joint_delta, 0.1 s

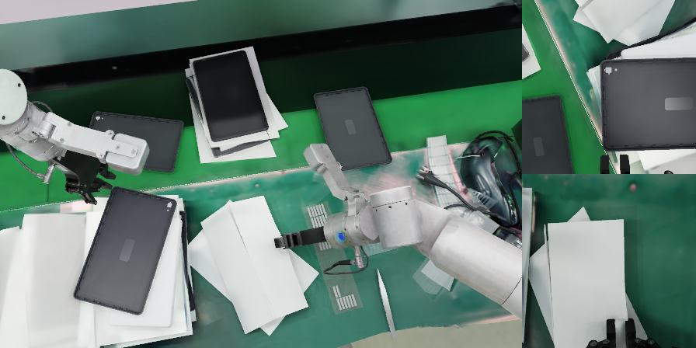R joints 50 39 -80 -100 118 42 -26, 330 4 33, 0 60 -80, 38 -74 -56, 9. L joints -123 75 128 -107 -24 20 -74, 361 299 179, 2 -25 -97, -99 11 -5, 10. Camera 123 19 852, 38 5 -92, 12 -99 0

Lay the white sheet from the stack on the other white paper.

R500500500500500500500512 L510492501499496505515499
